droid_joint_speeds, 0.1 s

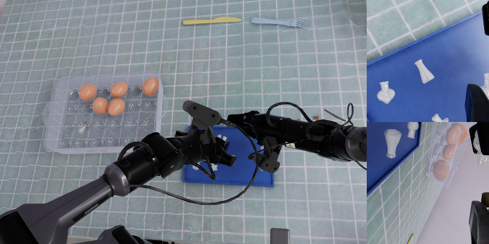R joints 40 106 -42 -38 -49 -86, 283 70 117, 35 88 -32, -10 37 92, 7. L joints -43 73 -39 4 28 -15, 236 99 101, 38 -39 -84, -48 -86 18, 19. Camera -30 7 863, 38 21 -90, 6 -98 -21

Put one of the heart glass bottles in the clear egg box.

[0.00, 0.00, 0.03, 0.02, -0.02, -0.03, 0.98, 0.00, 0.00, 0.00, 0.00, 0.01, 0.00, 0.84]
